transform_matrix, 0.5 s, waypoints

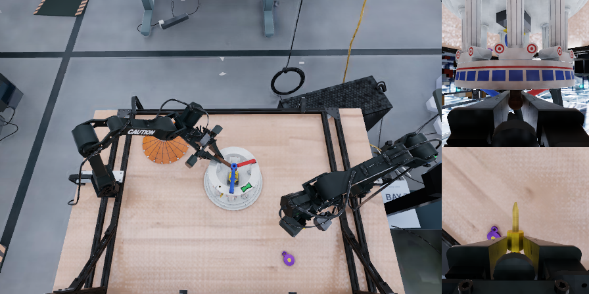R -128 -230 119, -27 12 -95, 64 -72 -27, 20. L 81 29 152, -54 -76 -36, 82 -58 1, 13. Camera -265 1 1040, 41 3 -91, 1 -100 -2
right matrix: 0.720 0.637 -0.274 -0.128 0.683 -0.720 0.121 -0.230 -0.120 -0.274 -0.954 0.119; gripper: 0.020
left matrix: 0.210 0.817 -0.537 0.081 0.289 -0.577 -0.764 0.029 -0.934 0.005 -0.357 0.152; gripper: 0.013

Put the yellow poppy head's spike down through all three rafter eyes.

right matrix: 0.847 0.138 -0.513 -0.084 0.302 -0.919 0.252 -0.180 -0.437 -0.369 -0.821 0.166; gripper: 0.000
left matrix: 0.211 0.816 -0.538 0.082 0.288 -0.578 -0.763 0.029 -0.934 0.006 -0.357 0.152; gripper: 0.000
